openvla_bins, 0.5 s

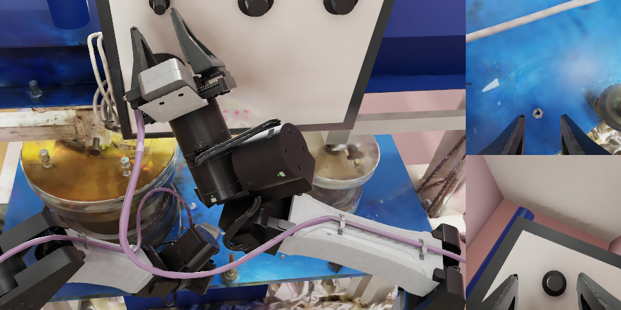R -80 -133 512, -38 -92 -10, 91 -35 -23, 42. L -71 237 1030, 24 11 96, 90 36 -26, 26. Camera 970, 5 -66 -75

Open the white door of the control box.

128 128 128 128 128 128 119 128 128 128 128 128 128 75
